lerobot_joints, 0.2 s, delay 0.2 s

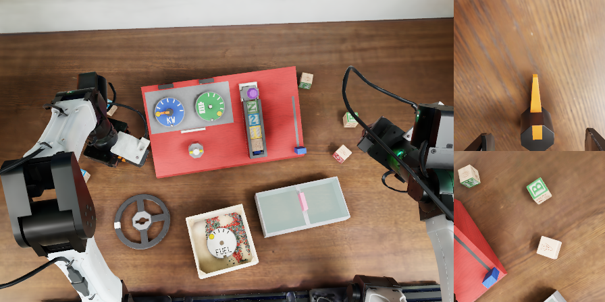R joints -7 62 62 -54 0 33, 289 -286 230, 60 -7 -80, -50 -82 -30, 88. L joints 5 116 81 -56 0 116, 364 287 31, -2 -1 -100, -95 32 2, 49. Camera 34 36 895, 36 -2 -93, -4 -100 1
{"right_j1.pos": -6.8, "right_j2.pos": 62.4, "right_j3.pos": 62.4, "right_j4.pos": -53.6, "right_j5.pos": 0.1, "right_j6.pos": 32.6, "right_grip.pos": 89, "left_j1.pos": 5.2, "left_j2.pos": 116.0, "left_j3.pos": 81.3, "left_j4.pos": -55.8, "left_j5.pos": -0.1, "left_j6.pos": 116.3, "left_grip.pos": 49}

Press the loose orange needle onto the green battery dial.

{"right_j1.pos": -6.8, "right_j2.pos": 62.4, "right_j3.pos": 62.4, "right_j4.pos": -53.6, "right_j5.pos": 0.1, "right_j6.pos": 32.6, "right_grip.pos": 89, "left_j1.pos": 5.2, "left_j2.pos": 116.5, "left_j3.pos": 79.2, "left_j4.pos": -52.8, "left_j5.pos": -0.5, "left_j6.pos": 116.3, "left_grip.pos": 49}
